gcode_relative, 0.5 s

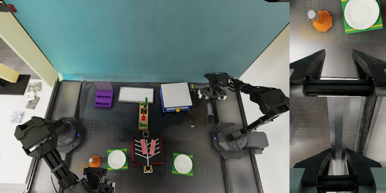R 223 -377 52, -26 1 -97, -2 -100 0, 19. L -228 209 152, 48 9 -87, -1 -99 -11, 46. Camera -232 8 1034, 44 1 -90, 4 -100 1

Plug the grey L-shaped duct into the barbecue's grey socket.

T1 G91 G1 X0.3 Y0.1 Z0.2 A0.0 B0.0 C0.0 S0.0
T2 G91 G1 X34.9 Y54.9 Z-69.8 A-6.1 B-26.1 C-4.3 S46.4
